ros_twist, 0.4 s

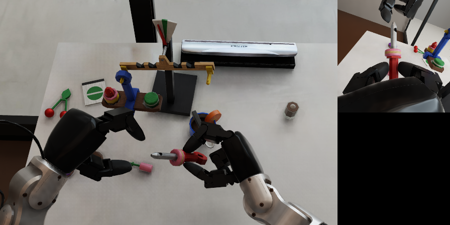R 260 -40 96, 9 96 -26, 95 0 32, 14, tips -12 67 124, -12 90 121, -48 37 56. L 246 47 163, -7 -81 -58, 68 -46 57, 38, tips 24 61 123, 27 108 128, 51 42 48. Camera -3 -26 708, 50 2 -87, -2 -100 -4

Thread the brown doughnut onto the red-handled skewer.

right_twist: {linear: {x: 0.000, y: 0.000, z: 0.000}, angular: {x: 0.00, y: 0.00, z: 0.00}}
right_gripper: {position: 0.000}
right_thumb: {thumb_x: 0.000, thumb_y: 0.000, thumb_z: 0.000}
right_index: {index_x: 0.000, index_y: 0.000, index_z: 0.000}
right_middle: {middle_x: 0.000, middle_y: 0.000, middle_z: 0.000}
left_twist: {linear: {x: 0.054, y: 0.092, z: -0.063}, angular: {x: 0.49, y: 0.27, z: 0.06}}
left_gripper: {position: 0.045}
left_thumb: {thumb_x: 0.000, thumb_y: 0.000, thumb_z: 0.000}
left_index: {index_x: 0.000, index_y: 0.000, index_z: 0.000}
left_middle: {middle_x: 0.000, middle_y: 0.000, middle_z: 0.000}
